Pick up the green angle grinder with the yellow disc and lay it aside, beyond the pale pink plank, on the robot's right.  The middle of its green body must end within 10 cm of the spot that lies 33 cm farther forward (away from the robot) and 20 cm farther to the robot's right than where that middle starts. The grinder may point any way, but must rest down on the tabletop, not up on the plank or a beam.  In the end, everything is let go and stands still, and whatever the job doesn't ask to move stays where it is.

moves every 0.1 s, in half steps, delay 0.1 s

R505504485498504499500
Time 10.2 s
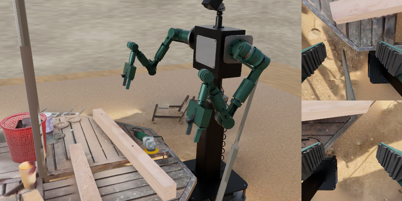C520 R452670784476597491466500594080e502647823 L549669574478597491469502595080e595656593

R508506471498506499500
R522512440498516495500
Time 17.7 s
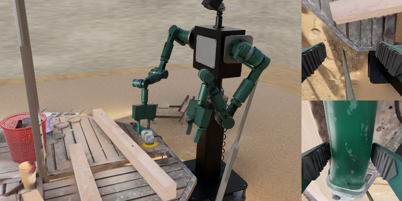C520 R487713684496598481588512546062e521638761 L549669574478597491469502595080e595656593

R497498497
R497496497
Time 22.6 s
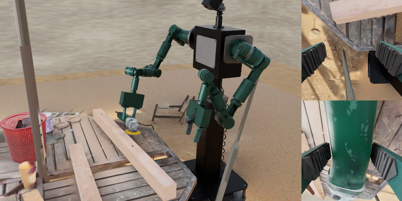C520 R459695693478594475583532546062e508638771 L549669574478597491469502595080e595656593

R378496537492500529490
R378496537492500529490
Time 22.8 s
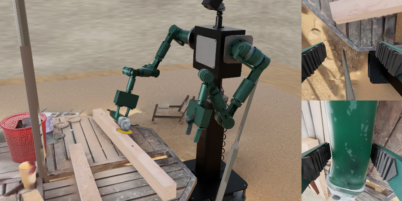C520 R443695698466590472578543546062e505639777 L549669574478597491469502595080e595656593

R376494537492500529490
R378494537491500526490e482502532
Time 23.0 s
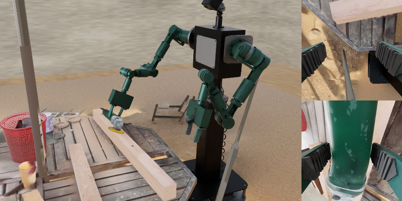C520 R431696702458585470573552545062e502639782 L549669574478597491469502595080e595656593

R378496537492500523490e479494524
R381500536493500521490
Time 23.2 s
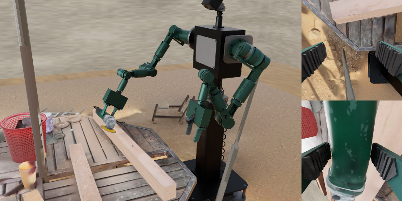C520 R419696706451581468568558544062e500639784 L549669574478597491469502595080e595656593

R397522531495500513490
R412542526495502507490
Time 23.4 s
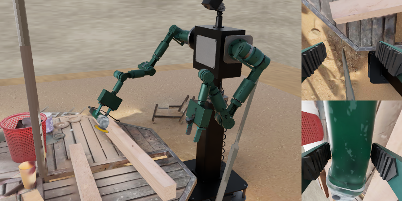C520 R408699709448578466565562544062e497636785 L549669574478597491469502595080e595656593

R445552517
R471554509
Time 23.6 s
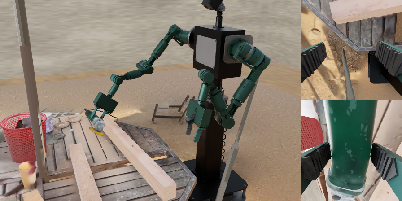C520 R403706712447578466564563544062e494633784 L549669574478597491469502595080e595656593

R484544503
R494534500
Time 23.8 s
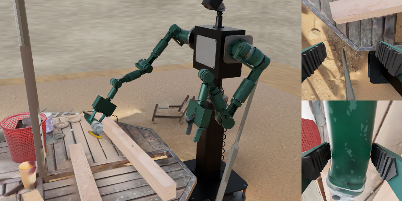C520 R402712713448578466565562544062e493632782 L549669574478597491469502595080e595656593

R492520497
R492510497
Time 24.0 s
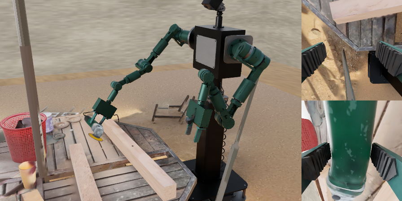C520 R403715713448578466564563544062e493630781 L549669574478597491469502595080e595656593

R492508497
R492508497
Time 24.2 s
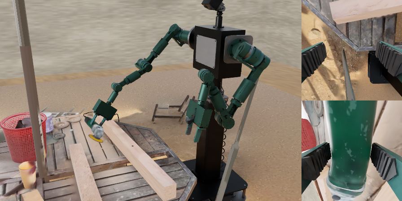C520 R402717712447578465565563543062e492629779 L549669574478597491469502595080e595656593

R492502497
R494496498
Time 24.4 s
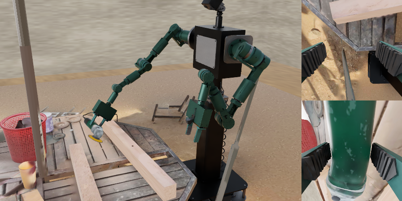C520 R402718712447577465565564541062e492627778 L549669574478597491469502595080e595656593

R494494500
R494496500
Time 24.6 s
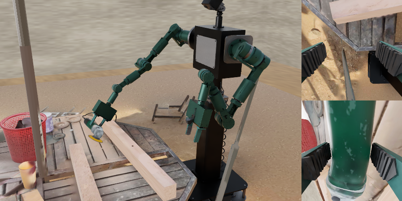C520 R402718712447577465565564542062e491626777 L549669574478597491469502595080e595656593

R494494500
R493494502e503506503
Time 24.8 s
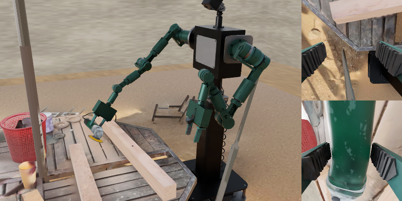C520 R402718712447577465565564542062e491626777 L549669574478597491469502595080e595656593

R495496502
R494494500
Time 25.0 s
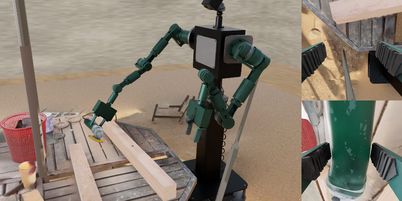C520 R402718712447577465565564542062e492627777 L549669574478597491469502595080e595656593

R494494500
R493494502
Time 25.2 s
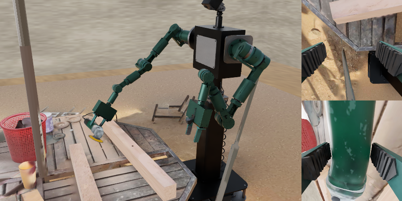C520 R402718712447577465565564542062e492627777 L549669574478597491469502595080e595656593

R493494502
R494494500
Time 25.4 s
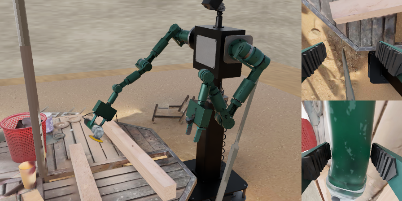C520 R402718711447577465565564542062e492627777 L549669574478597491469502595080e595656593

R494494500
R494496500
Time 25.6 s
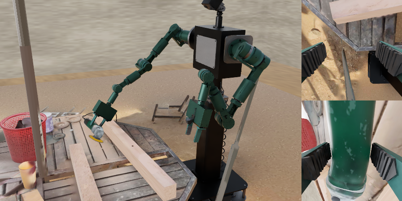C520 R402718711447577465565564542062e492627777 L549669574478597491469502595080e595656593

R494494500499500502514
R494492500
